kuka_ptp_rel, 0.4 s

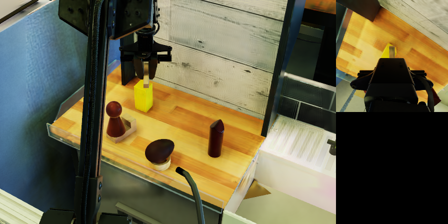R joints 25 40 -20 2 68 -9, 394 183 98, 1 2 -100, 53 -85 -1, 10. Camera -192 -222 604, 65 39 -65, 52 -86 0

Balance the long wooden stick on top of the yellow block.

PTP_REL {A1 0.20, A2 0.85, A3 0.24, A4 0.17, A5 -2.04, A6 0.28}
GRIP(0.0)
